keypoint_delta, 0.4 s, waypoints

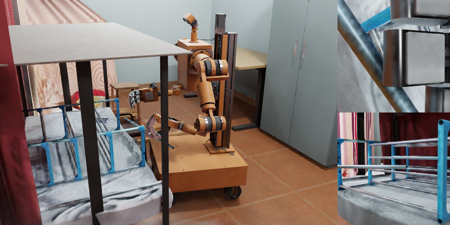R -179 748 2460, 22 -12 -97, 56 -80 22, 114, tips -130 -31 146, -226 -161 109, -204 -194 105, -175 -219 94. L -94 837 1840, -25 96 -14, -64 -27 -72, 0, tips -139 68 119, -121 92 110, -67 84 91, -45 108 82. Base. Camera 964, 0 34 94, 100 0 0

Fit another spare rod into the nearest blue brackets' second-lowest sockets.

R500500500503496501498503499t499499500i501500500m500500500r500500500 L432527503529511517533506515t499500499i499501500m500500500r500500500 B500500503
